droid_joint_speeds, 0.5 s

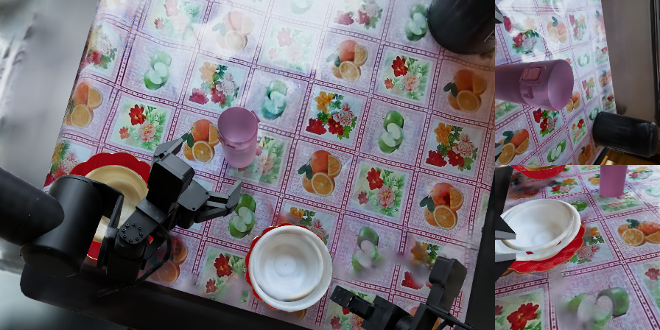R joints 20 -85 35 -134 -121 11 -13, 187 -166 106, 17 64 -75, -20 -72 -66, 14. L joints 92 129 33 -136 70 -27 67, 342 99 186, 79 -30 -53, -35 -94 2, 106. Camera 206 6 991, 17 5 -98, 26 -96 0

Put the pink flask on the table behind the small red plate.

[0.00, 0.00, 0.00, 0.00, 0.00, 0.00, 0.00, 0.86, 0.00, 0.00, 0.00, 0.00, 0.00, 0.00, 0.00, 0.00]
